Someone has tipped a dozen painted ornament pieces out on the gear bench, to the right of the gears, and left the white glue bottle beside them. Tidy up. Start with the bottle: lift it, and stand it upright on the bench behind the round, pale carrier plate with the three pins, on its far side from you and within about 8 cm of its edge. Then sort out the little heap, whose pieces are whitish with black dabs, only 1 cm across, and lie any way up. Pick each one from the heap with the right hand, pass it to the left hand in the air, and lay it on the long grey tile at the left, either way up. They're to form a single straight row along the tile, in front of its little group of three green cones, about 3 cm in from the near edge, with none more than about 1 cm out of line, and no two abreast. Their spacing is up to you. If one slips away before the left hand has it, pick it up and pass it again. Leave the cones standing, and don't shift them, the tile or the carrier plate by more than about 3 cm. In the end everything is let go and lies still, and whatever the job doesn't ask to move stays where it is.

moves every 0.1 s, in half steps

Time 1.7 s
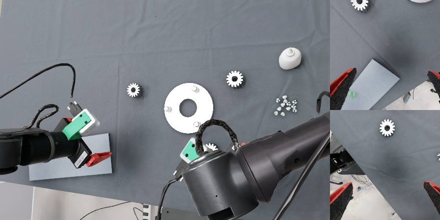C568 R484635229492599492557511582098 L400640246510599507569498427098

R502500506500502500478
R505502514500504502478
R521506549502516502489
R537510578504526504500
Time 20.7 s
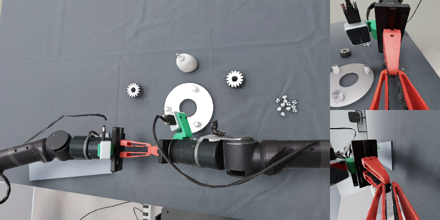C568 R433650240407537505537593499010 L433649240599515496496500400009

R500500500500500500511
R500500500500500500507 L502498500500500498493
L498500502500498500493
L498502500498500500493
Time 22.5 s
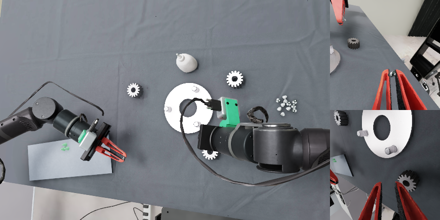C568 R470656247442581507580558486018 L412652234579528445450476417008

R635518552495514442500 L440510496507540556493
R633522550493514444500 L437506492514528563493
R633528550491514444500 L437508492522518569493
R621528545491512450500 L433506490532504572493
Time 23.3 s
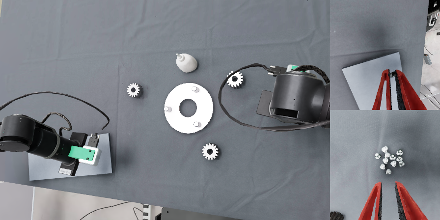C568 R510667260499600500595501470018 L385658231513596474491475403008

R502528500 L445506485554460537493
R498520498 L459512480537470524493
R498514498 L477516479521484511493
R498506502 L487520487508492504493
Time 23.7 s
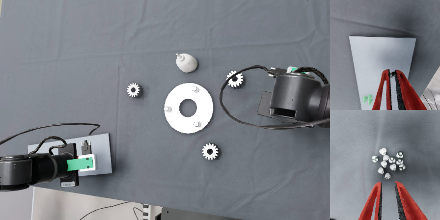C568 R510670260499600500595500469018 L379660230501600500512500401008

L495522488
L498516494
L498512498
L500506498
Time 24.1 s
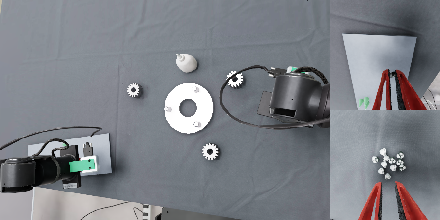C568 R510670260499600500595500469018 L378663229500600501513501401008

hold
hold
hold
R500504500 L502508496
R500508500 L502514494
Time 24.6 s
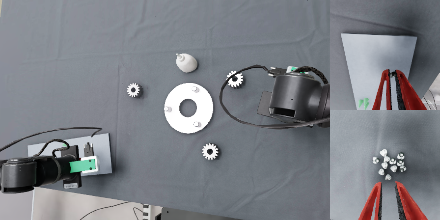C568 R510671260499600500595501470018 L377664229500600501513501401008

R498516498 L505526490
R498522496 L509534487498502500493
R498524496 L507536488
R500522496 L506534492
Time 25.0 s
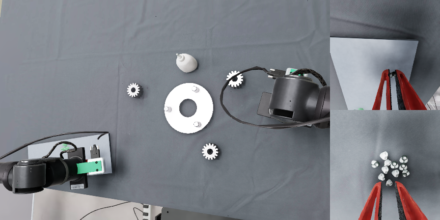C568 R510675260499600500595501470018 L378670227499600500513500401008

R500514498 L504522496
R500508496 L504512498
R498502498500498500482 L504506500500502498514
R500502500500500500482 L502502500500500500513
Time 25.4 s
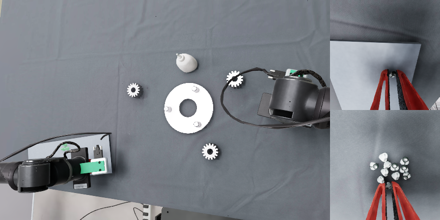C568 R510676260500600500595500470008 L378672227500600500512500401014

R498502498500500500493 L502500498500500500510
R498502498500500500493 L502500500
R498502498500500500493
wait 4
R500496498 L500496500
R500488498 L502490500
